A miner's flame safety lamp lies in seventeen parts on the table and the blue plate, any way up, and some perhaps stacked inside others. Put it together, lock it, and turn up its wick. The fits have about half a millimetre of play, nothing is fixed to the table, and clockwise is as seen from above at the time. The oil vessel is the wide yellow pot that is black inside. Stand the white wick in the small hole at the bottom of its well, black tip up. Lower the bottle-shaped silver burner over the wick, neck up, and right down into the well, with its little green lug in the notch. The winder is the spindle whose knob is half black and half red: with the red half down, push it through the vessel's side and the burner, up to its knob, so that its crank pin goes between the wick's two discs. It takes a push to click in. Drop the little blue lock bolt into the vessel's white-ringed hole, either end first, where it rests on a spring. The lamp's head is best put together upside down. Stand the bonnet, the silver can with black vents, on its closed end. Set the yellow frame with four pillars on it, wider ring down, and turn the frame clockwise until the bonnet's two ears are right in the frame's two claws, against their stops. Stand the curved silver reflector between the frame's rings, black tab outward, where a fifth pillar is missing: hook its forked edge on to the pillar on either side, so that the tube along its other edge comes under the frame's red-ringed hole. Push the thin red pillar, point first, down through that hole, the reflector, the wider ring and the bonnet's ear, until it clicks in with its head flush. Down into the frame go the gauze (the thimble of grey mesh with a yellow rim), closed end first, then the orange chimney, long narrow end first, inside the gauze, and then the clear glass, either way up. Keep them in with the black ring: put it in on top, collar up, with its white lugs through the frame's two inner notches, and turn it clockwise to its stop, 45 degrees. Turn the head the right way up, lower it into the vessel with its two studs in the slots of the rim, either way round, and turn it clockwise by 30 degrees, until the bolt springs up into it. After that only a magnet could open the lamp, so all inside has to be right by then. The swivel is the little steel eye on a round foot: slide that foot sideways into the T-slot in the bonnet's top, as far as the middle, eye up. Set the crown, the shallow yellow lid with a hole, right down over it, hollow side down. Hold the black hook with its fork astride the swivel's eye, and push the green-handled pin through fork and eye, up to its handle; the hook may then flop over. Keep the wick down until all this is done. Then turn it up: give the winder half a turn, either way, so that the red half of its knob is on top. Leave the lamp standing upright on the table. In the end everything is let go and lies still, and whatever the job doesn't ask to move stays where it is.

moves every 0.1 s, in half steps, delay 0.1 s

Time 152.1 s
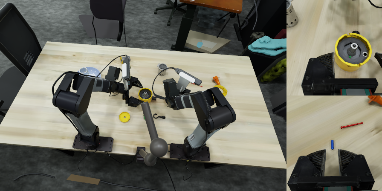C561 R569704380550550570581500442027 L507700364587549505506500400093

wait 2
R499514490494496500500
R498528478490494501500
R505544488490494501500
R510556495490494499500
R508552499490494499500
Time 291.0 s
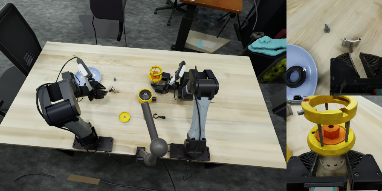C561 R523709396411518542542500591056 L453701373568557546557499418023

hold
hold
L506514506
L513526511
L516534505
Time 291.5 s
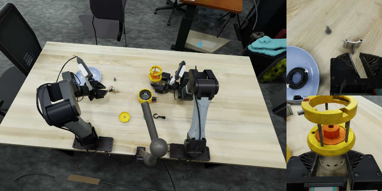C561 R523709396411518542542500591056 L453701374567556548557503418023

L514538499490498499500
L508536499490498499500
L504532502492498501500
L502528500492498501500
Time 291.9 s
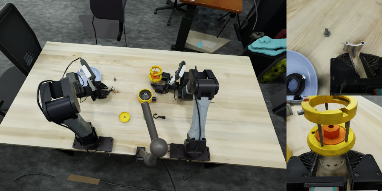C561 R523709396411518542542500591056 L456705375569555547556502417023

L502526498492498503500
L502526500494498502500
L502528500494498502500
L502530500492496503500
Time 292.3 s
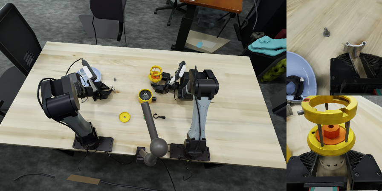C561 R523709396411518542542500591056 L457707376569555547555502417023

L498526498492496503500
L496520498492496503500
L494516496494496502500
L494514498496498504500
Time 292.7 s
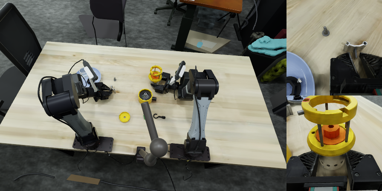C561 R523709396411518542542500591056 L458709376569555547556500417023

L494514496496498504500
L494514498496498504500
L496512498
L496508498
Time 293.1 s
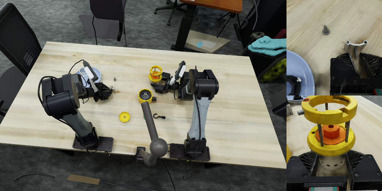C561 R523709396411518542542500591056 L457710376568556547556500417023

L498504500
hold
L500500500500500500490
L500500500500500500490
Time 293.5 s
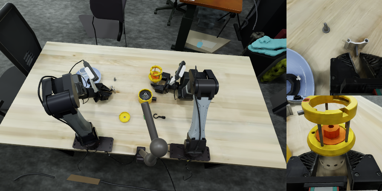C561 R523709396411518542542500591056 L457710376567558546557500418020

L500498500500500500487
L500498500500500500489
L500498500500500500495
hold
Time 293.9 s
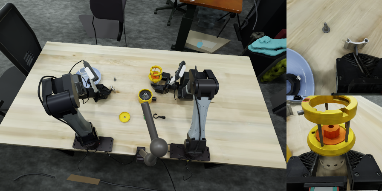C561 R523709396411518542542500591056 L457710376567558546557500418004

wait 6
L499476514510502499498
L496452528518504501498
L516428529518512501498
L536404531518518501498
L563416531516528499498
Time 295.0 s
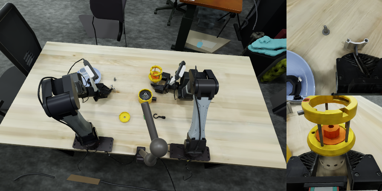C561 R523709396411518542542500591056 L458707376568558545555500416004

L576440530512534497498
L580466524506534496498
L580472522504534496498
L582468520506534496498
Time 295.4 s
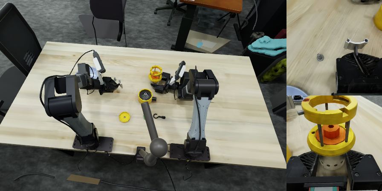C561 R523709396411518542542500591056 L471700379575557533540501408004

L582458526510536497498
L584456526510536497498
L584458528510536497498
L582462526510534497498
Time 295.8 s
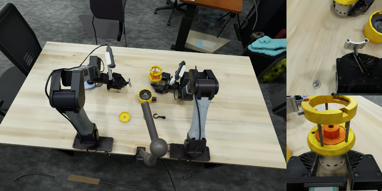C561 R523709396411518542542500591056 L484696381580557518521500402004

L580464526510534495498
L572466523510532495498
L564468523510528495498
L554472522510524495498
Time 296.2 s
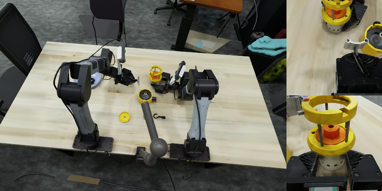C561 R523709396411518542542500591056 L497692383581558503504500400004

L542476519510518495498
L533484518508514495498
L529488516504510496498
L529492516502510496498
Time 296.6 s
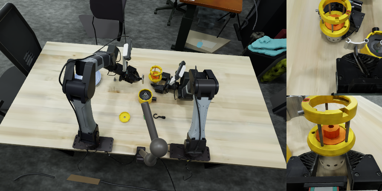C561 R523709396411518542542500591056 L503691384581558497496501400004

L527492514502508496498
L525492514502508494498
L523492514502508494498
L525492514502508496498
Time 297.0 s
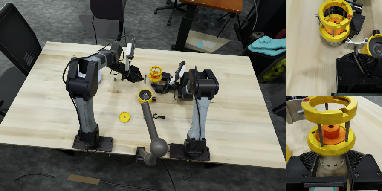C561 R523709396411518542542500591056 L506691385581559494492500400004

L521492512502506494498
L517490511504504494498
L511490511504504494498
L509490509502504494498
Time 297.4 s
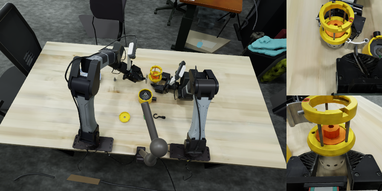C561 R523709396411518542542500591056 L508692385580559492491499400004

L509488509504502494498
L509488511504502494498
L509490507
L507492508
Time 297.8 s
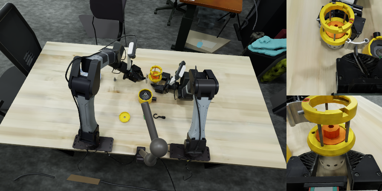C561 R523709396411518542542500591056 L508691386581558491490499401004

L504496504
hold
hold
hold
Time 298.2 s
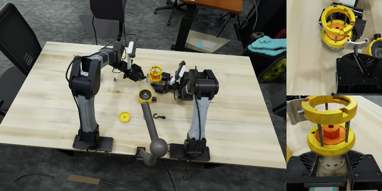C561 R523709396411518542542500591056 L509690386582557491490500401004

hold
L504502506
L507502510502498502498
L507502508
L502502504
hold
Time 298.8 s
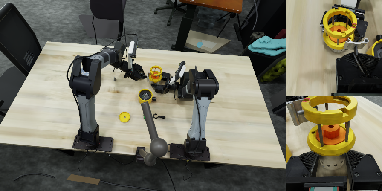C561 R523709396411518542542500591056 L510690387582556492489502401004

L496502502
L496504502
L496504502
L496504502
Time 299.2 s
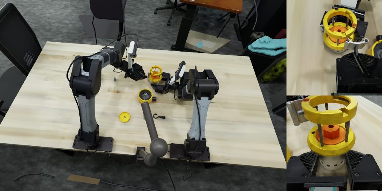C561 R523709396411518542542500591056 L510690387582556492489502401004

L498504502
hold
hold
hold
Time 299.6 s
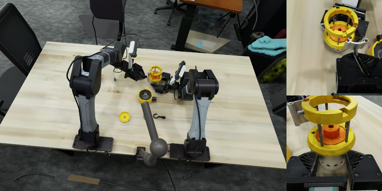C561 R523709396411518542542500591056 L510690388582557492490501400004

hold
hold
L500500502500498502498
L502500504
L502502504
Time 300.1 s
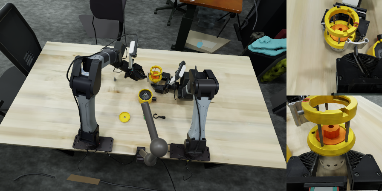C561 R523709396411518542542500591056 L510691388581558493491501400004

L502502504500496502498
L502504504500496504498
L502508498496496506498
L500506496496498504498
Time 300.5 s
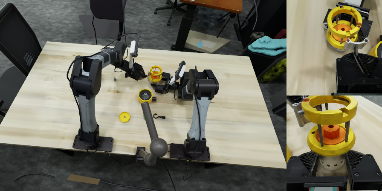C561 R523709396411518542542500591056 L510691389581559495492502400004

L500504498
L500502502
L502500504500496502498
L504500504
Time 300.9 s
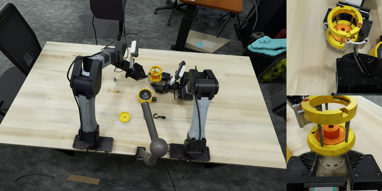C561 R523709396411518542542500591056 L511691389580559495493501400004

L504500502
hold
hold
hold
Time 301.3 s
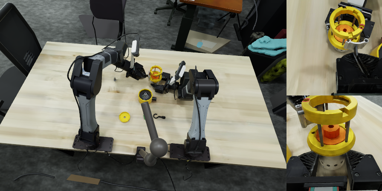C561 R523709396411518542542500591056 L511691390580560496494501400004

hold
L504500502500496500498
L507502508500494502498
L510502505496492502498
L510500505496492500498
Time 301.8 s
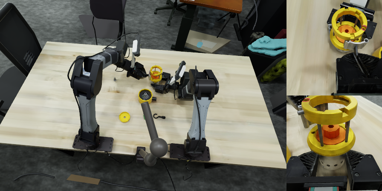C561 R523710396411518542543500590056 L513691391580560498496502400004

R498500496 L506500504496494500498
R496500496
R496500494
R496500496
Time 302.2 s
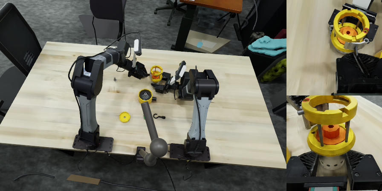C561 R524710396411518543543500590056 L514691392580560499499500400004

R498500496
R498500496
R498500496
R498500496
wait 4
L495494490
L493490482
L491490487502492500498
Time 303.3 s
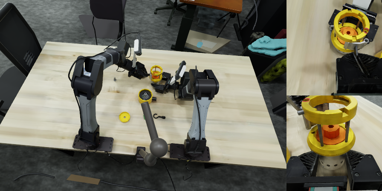C561 R524709396411518542543500590056 L514691392580560499499500400004

L491490493504484500498
L494490498502478502498
L494490500498476502498
L494492500498474502498
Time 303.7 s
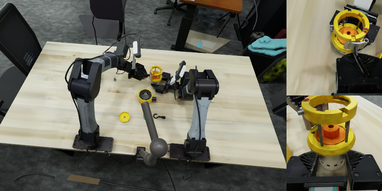C561 R523709396411517541542500591056 L514691391581558506504503400004

L494492500498474502498
L494492500498472504498
L494490502498472504498
L494492502498472502498
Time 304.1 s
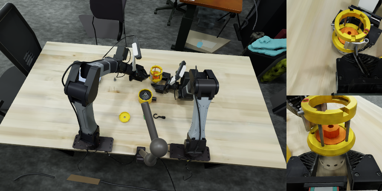C561 R524709396411517542542499591056 L514691390580558514515503401004

L494492504498472502498
L494498500496474502498
L496502498494478502498
L496504498494480502498
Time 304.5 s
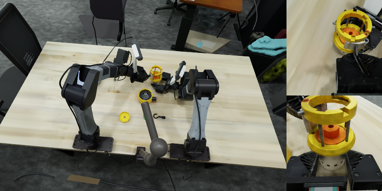C561 R524709396411517542542500591056 L515691390579557523526503403004

L500504502496482502498
L504500506496482502498
L504500506496484502498
L500500504498486502498
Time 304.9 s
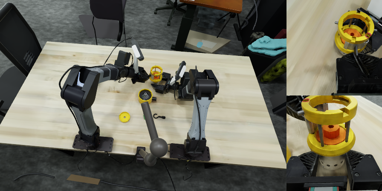C561 R524710396411518542543500590056 L516691390577557528533501406004

L500502500498490502498
L498502500498494502498
hold
hold
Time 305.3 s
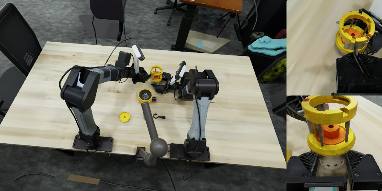C561 R524710396411518543543500590056 L516691390577557530536501407004

L500500498
L504498496498500500498
L502498496498500500524
L502498496500500500524
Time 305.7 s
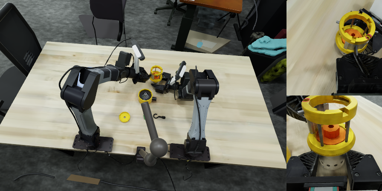C561 R524710396411518542543500590056 L516691390576557530536501407007

L502498496500502500515
L500498496
L500498496
L500496496
L500498496
L500496496
L500498496
L500496498
L500496498
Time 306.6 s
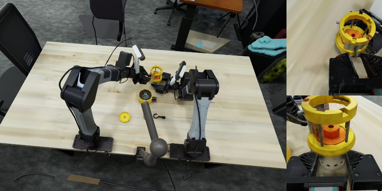C561 R524710396411518542543500590056 L516691390576558530536500407026

L502496498
L502494500
L500496500
hold
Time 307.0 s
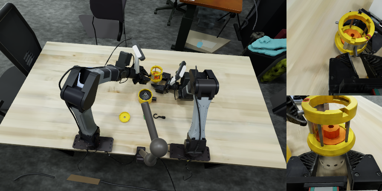C561 R524710396411518542543500590056 L516691390576558529536500407026

hold
hold
hold
R500498502500500500524
R500498502500500500524
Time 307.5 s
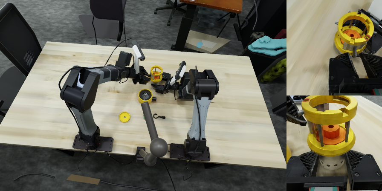C561 R524710396411518542543500590057 L517691390577557529535500406026

R500498502500500500520
hold
R502502502
R502502502
R502502504
R502502502
R502502502
R502502502
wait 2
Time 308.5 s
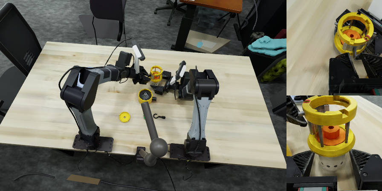C561 R524709396411517541542500591079 L517691390577557529535500406026

hold
hold
hold
R505492492 L497486514504498498500
R513484483 L494472529508496497500
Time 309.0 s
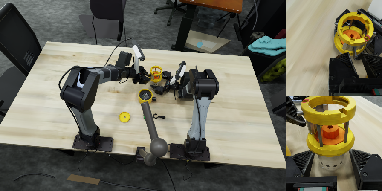C561 R524709396411518542543500591079 L517691390577557529535500406026

R526484478 L488466525508496497500
R538488473 L480462524508496499500
R562492465496500500500 L478454504504500500500
R573490454494498500500 L481446487502502500500
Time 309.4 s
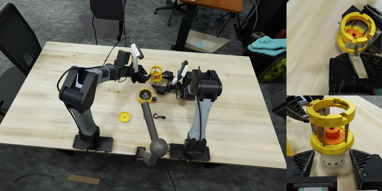C561 R527707394411519542544502590079 L514689390576558530537500407026

R555484462 L489450489504504498500
R547474486510496493500 L498460502508502495500
R544476501509496485500 L501478510506502498500
R547472511512496479500 L501488512
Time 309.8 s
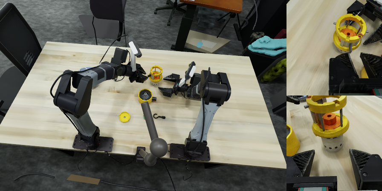C561 R537707389412524542545511589079 L512684387576558529536500407026

R546466521520496472500 L501488512
R544472519518496467460 L501486514
R548482519511496461460 L501488514
R558484522509496455464 L501492512
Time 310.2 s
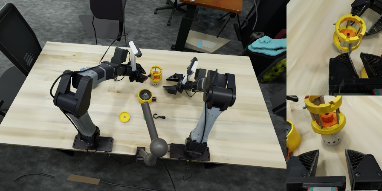C561 R542704388415536538544511589049 L512683388576558529535500406026

R564484525508496449483 L500498506
R556486526506494447492 L500504502
R548490523502492446500 L500506502
R549508518494492448500 L500506502
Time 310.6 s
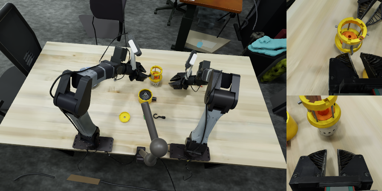C561 R549702389424557532544507590023 L512682389576557530535501406026

R553524516486494449500 L500506502
R555524516484494449500 L500506500
R557524514482496449500 L500508500
R559528512480496449500 L500506500
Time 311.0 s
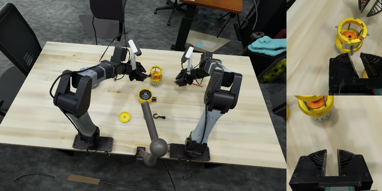C561 R557699390441577526543502590023 L512682389576557530535501406026

R559528510478498449500 L500506500
R559526510478498449500
R559526510476500450500
R561524510476500450500
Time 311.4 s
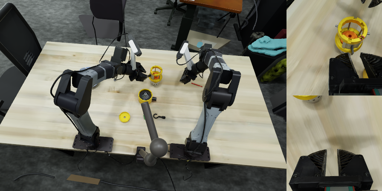C561 R566698391463591516542501591023 L512682389576557529535501406026

R563524509476500450500
R563524509478500449500
R565522509478500449500
R565522509476502448500
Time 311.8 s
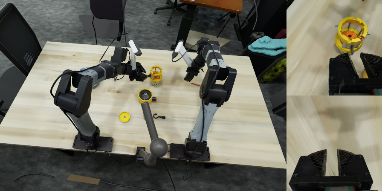C561 R574697391487599505540500592023 L512682389576557529535501406026

R565520509476502448500
R563520509478502449500
R559520510480502453500
R549520508483504461500
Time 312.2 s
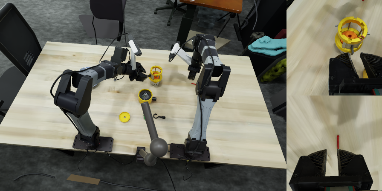C561 R582696392512599494539501592023 L512682389576557529535501406026

R537530509488504471500
R527540508491504481500
R518544505493502486500
R514544505493502490500
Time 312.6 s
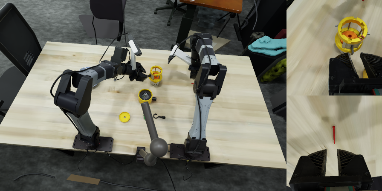C561 R588696392525596490539500592023 L512682389576557529535501406026

R510546501491502491500
R510552497489502493500
R508556497489502493500
R504552494490502495500
